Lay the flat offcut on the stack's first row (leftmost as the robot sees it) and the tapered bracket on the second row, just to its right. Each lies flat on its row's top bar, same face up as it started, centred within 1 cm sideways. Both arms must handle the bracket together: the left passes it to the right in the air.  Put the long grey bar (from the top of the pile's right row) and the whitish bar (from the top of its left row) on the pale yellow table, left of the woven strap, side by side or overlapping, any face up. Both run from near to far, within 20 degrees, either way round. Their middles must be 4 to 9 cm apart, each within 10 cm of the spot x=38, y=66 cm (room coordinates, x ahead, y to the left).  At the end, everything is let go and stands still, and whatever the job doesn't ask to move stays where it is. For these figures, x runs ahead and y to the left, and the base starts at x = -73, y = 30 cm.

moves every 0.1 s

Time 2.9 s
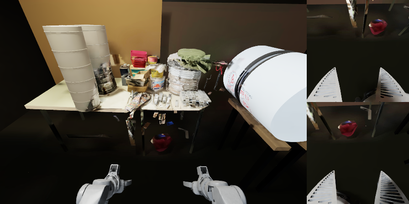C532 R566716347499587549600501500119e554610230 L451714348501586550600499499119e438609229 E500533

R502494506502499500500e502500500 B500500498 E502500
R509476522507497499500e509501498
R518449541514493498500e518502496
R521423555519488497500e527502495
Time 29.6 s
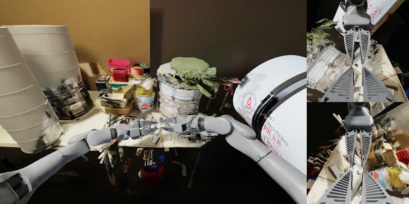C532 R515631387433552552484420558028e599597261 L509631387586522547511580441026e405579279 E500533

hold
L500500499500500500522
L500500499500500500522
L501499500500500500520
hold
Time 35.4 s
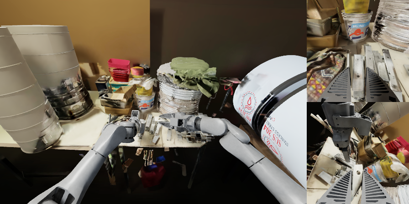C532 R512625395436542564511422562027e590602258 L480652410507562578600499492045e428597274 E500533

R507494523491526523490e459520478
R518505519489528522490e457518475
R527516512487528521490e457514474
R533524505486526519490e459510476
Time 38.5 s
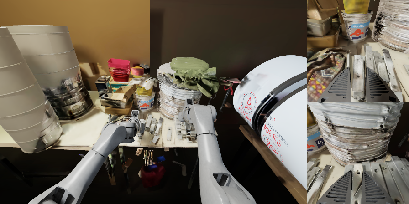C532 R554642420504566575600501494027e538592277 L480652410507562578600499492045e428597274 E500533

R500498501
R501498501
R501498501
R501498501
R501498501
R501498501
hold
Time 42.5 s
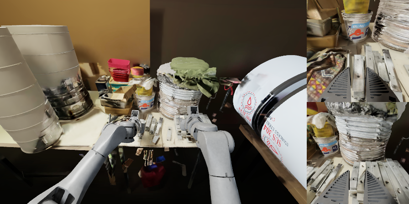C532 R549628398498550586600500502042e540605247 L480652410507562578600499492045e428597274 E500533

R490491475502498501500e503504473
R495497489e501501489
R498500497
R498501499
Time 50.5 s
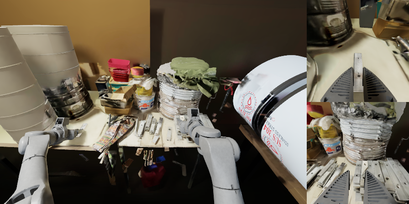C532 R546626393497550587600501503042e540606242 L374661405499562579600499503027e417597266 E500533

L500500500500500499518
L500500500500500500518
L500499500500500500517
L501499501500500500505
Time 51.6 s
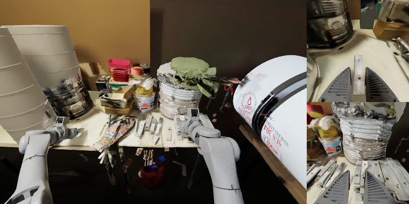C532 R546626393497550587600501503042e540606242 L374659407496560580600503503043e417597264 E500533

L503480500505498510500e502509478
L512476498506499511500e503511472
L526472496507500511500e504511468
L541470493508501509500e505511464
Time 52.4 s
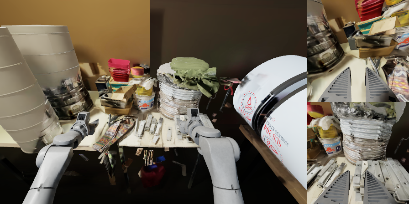C532 R546626393497550587600501503042e540606242 L409633402488539591598520504043e421604240 E500533

L566481470505503497500e505502465
L557485471503502496500e504500470
L542489475502502496500e503500477
L524494483e502499485
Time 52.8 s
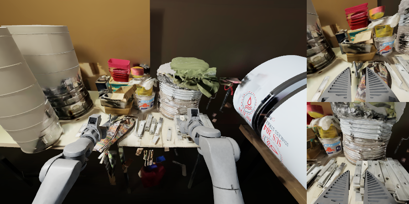C532 R546626393497550587600501503042e540606242 L430626392493535593599515502043e422604229 E500533

L510499492e501500493
L503501497
hold
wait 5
L508502503500501499500e501501503
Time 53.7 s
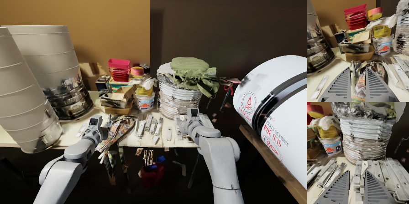C532 R546626393497550587600501503042e540606242 L432626390493535593599515501043e423604229 E500533

L531507512500503496500e501502513
L559513522500506493500e502503526
L580516528500509492500e503502537
L593520527498510492500e504500546
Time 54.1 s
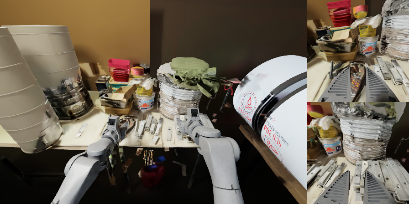C532 R546626393497550587600501503042e540606242 L461634397507537592599504491043e424605239 E500533

L597525521497510493500e504498550
L591530515496509495500e505494551
L575535507494507498500e505492549
L557537502494505502500e505490545
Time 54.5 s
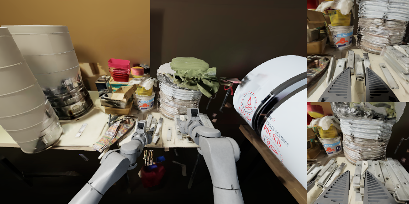C532 R546626393497550587600501503042e540606242 L499649398522545587597495478043e427604257 E500533

L537534501495503504500e504489538
L520528501496502504500e503491529
L506516503498500503500e501493518
L498505504e500497508
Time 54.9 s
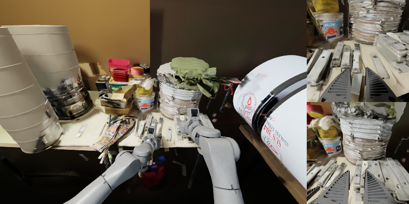C532 R546626393497550587600501503042e540606242 L509660396522550583597498475043e429601267 E500533

L496499504
L497499503
L497499503
L497499503
L497499502
L497500502
L498499502
L498499502
L498499502
L498500502
L498500502
L499499501
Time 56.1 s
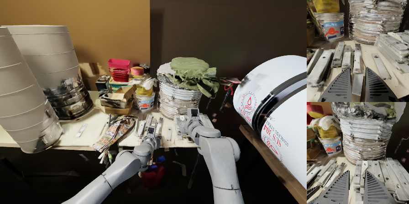C532 R546626393497550587600501503042e540606242 L508660397522550584597498476043e429601268 E500533

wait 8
L499502504e501500501
L500508509e506500504
L501511510e508500505
L502507506e505500503
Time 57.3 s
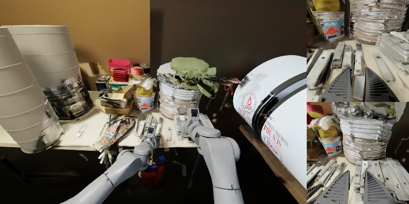C532 R546626393497550587600501503042e540606242 L508662400521550584597499476043e430601269 E500533

L501503502
hold
hold
hold
hold
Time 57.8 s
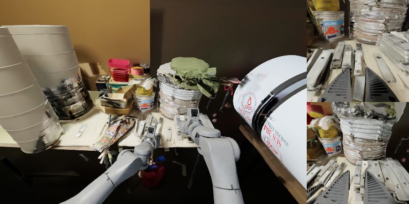C532 R546626393497550587600501503042e540606242 L508662401522550584597498476043e431601269 E500533

L500501499500501500460
L500501499500501500460
L499501500500500500473
L499500500500500500473
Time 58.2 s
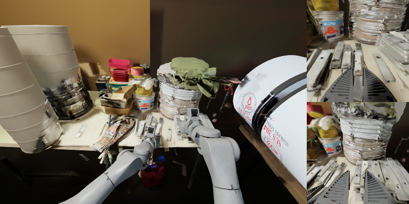C532 R546626393497550587600501503042e540606242 L508662400522550584597498475028e430601269 E500533

L499501499500500500473
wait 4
L500497500e500501497
L499486499502500497490e500505488
L496471499504501493490e498509476
L485462496505501492490e497512463
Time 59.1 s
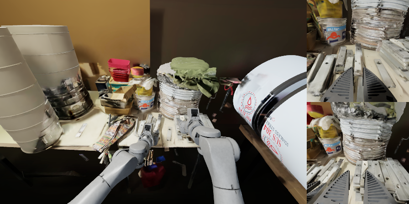C532 R546626393497550587600501503042e540606242 L504654402525545586597494475028e429603262 E500533

L467458492506499493490e497513453
L448460485506497495490e498512444
L428465477505495499490e498508437
L414472468504494503490e498504434
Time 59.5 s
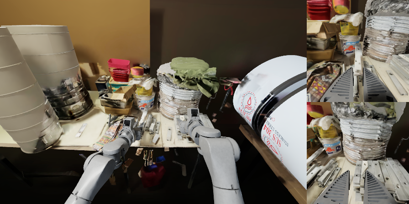C532 R546626393497550587600501503042e540606242 L477636398521535591598494480028e427606241 E500533

L408479459502494506490e499499435
L411485453500493508490e500494439
L422490453498494509490e500492448
L442493460497495508490e501491460
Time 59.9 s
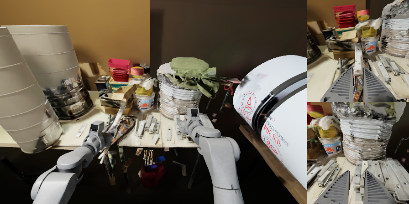C532 R546626393497550587600501503042e540606242 L441629382508537593599506489028e426604219 E500533

L467496474498497504490e501494476
L489499489e501497489
L499500497
hold
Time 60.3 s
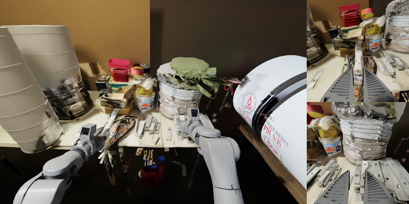C532 R546626393497550587600501503042e540606242 L435629377505538592599508491028e427603214 E500533

L501498500
hold
L501498501
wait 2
L491500504500499501490e501501503
L466503514501497503490e503505513
L434509524501494504490e507509525
L415516527499493503490e511512536
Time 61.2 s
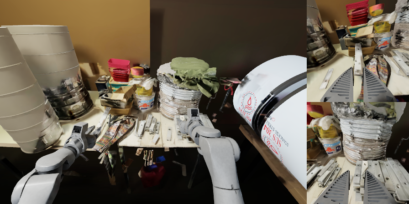C532 R546626393497550587600501503042e540606242 L416632383498539592599513496028e428605220 E500533

L413526524497493500490e514512545
L426537517496494495490e517510549
L451545511494497491490e518508548
L478547508494500488490e517504545
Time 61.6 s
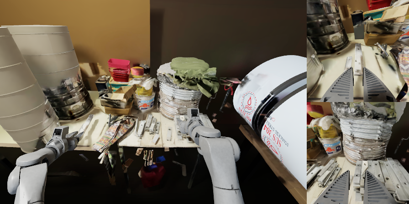C532 R546626393497550587600501503042e540606242 L387649386494547588600508502028e434609236 E500533

L499539508496501488490e514502536
L508524507498501491490e510500523
L507508506500501496490e505500511
L502500504
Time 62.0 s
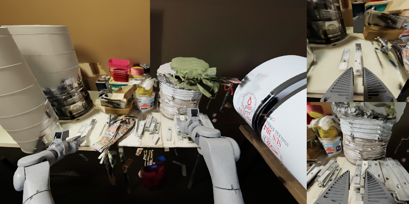C532 R546626393497550587600501503042e540606242 L388658388500550587600498501028e438609245 E500533

L501500501
hold
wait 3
L500504501e500500501
L501512502e500500501
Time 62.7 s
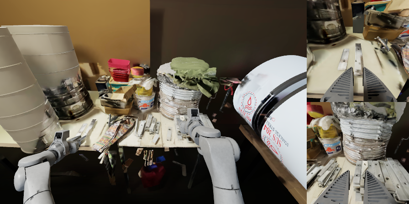C532 R546626393497550587600501503042e540606242 L389659388500550587600498501028e438609245 E500533

L502513502e500500502
L501506502e500500501
L500500502
hold
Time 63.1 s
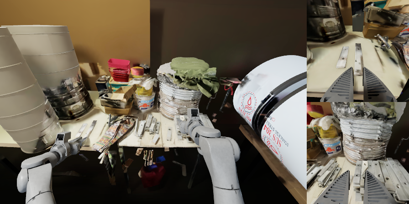C532 R546626393497550587600501503042e540606242 L389662388500550587600498501028e438609245 E500533

hold
hold
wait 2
L500500500500500500517
L500499500500500500517
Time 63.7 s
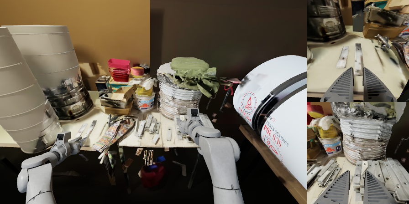C532 R546626393497550587600501503042e540606242 L389662388500550587600498501034e438609245 E500533

L500499500500500500516
L500500500500500500505
hold
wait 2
L500496497e502500498
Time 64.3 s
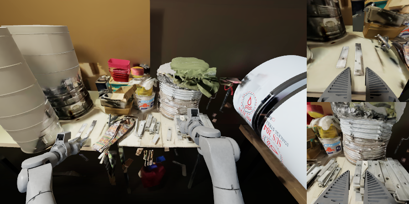C532 R546626393497550587600501503042e540606242 L389661388500550587600498501043e439609244 E500533

L501487488e506502492
L502478475e512503484
L500474464e516503479
L500472461e517503478
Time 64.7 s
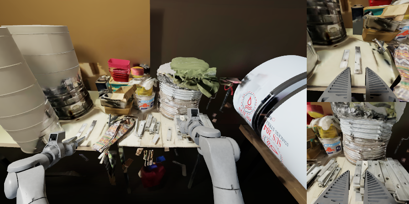C532 R546626393497550587600501503042e540606242 L389651379501549587600498501043e442610239 E500533

L501474465499499501500e515501480
L501483475e511501486
L500495487e505500493
L499501494
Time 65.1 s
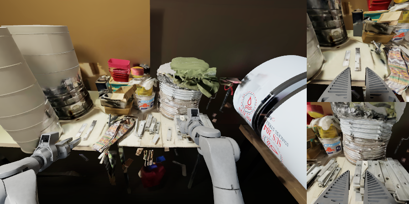C532 R546626393497550587600501503042e540606242 L390645372500549587600499501043e446610235 E500533

L499502497
L499502497
L499502497
L499502497
L499502497
L499502497
L499501498
hold
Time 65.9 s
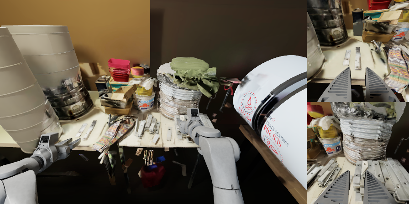C532 R546626393497550587600501503042e540606242 L390646371499550587600499501043e446610234 E500533

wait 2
R498501502e500500499
R492506506501500499500e498499499
R481511512502501499500e494498500
R470517516502502500500e490496501
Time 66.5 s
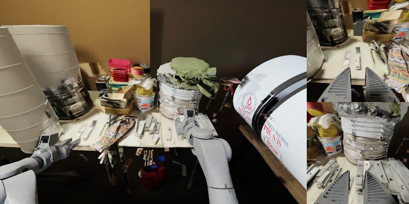C532 R542630396499549587600499502042e539605241 L389646371499550587600499501043e446610234 E500533

R463522516502503500500e487494502
R457523515502504500500e484493503
R453526511502505501500e483492504
R451528505501507502500e483491504
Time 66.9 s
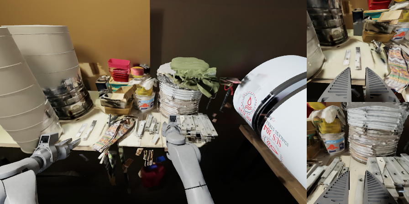C532 R526641401505547588600499494042e533602242 L389646371499550587600499501043e446610234 E500533

R453529497500508502500e483491503
R457529489500509502500e483490503
R463529482499510502500e484490502
R470528477498510501500e486491502
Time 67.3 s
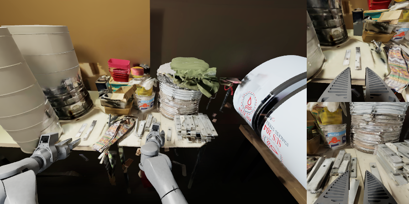C532 R510654395517548586598501481042e526599243 L389646371499550587600499501043e446610234 E500533

R477524475498509501500e488492502
R483520476499508501500e490493501
R489515480499506500500e492494501
R493508488499504500500e495496502
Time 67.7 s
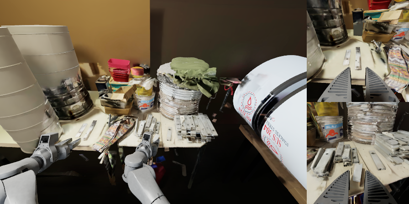C532 R504661386525550583596500471042e523596243 L389646371499550587600499501043e446610234 E500533

R496502496e498498502
R498499501
R499498501
R499498501
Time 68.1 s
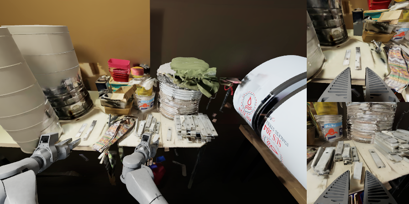C532 R504662385526550583595500470042e522596243 L389646371499550587600499501043e446610234 E500533

R499498501
hold
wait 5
R500504502500499500500e502502501
R501512505500496500500e506504502
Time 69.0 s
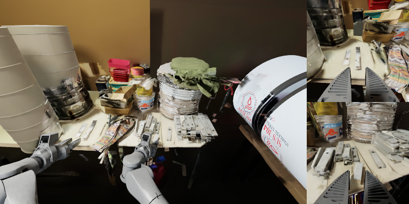C532 R503662386525550583596501471042e523596244 L389646371499550587600499501043e446610234 E500533

R502515506500496500500e508505503
R505510503e505503502
R503504501
R502502501
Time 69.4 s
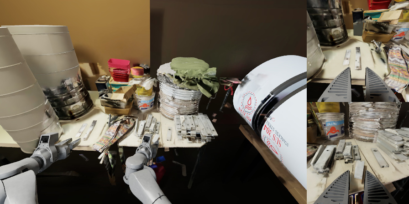C532 R503665387523550584596500473042e524597244 L389646371499550587600499501043e446610234 E500533

R502502500
R502502500
R502502500
R502502500
R502502500
R502502500
R502501500
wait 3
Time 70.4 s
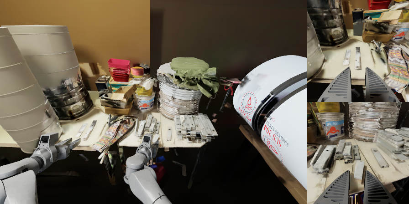C532 R504665387523550584596501473042e524597244 L389646371499550587600499501043e446610234 E500533

R501501500500500500460
R500501500500500500460
R500501500500500500477
R500501500500500500479
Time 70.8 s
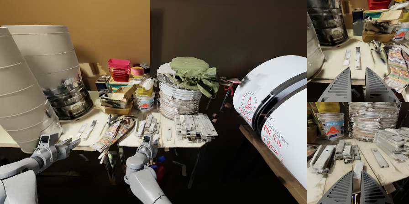C532 R504665387523550584596501473021e524597244 L389646371499550587600499501043e446610234 E500533

R500501500500500500479
R500500500500500500479
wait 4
R501497500501499501490e502502496
R503487501503498503490e507506487
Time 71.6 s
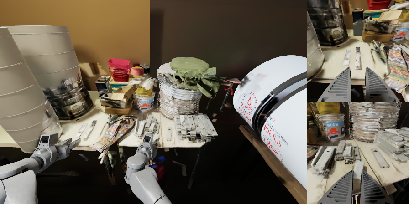C532 R504664388521549584597503474021e525598242 L389646371499550587600499501043e446610234 E500533

R507473500507496506490e512509476
R510461498509495507490e515510466
R514457493510495507490e516509464
R513460492509496505490e515506468
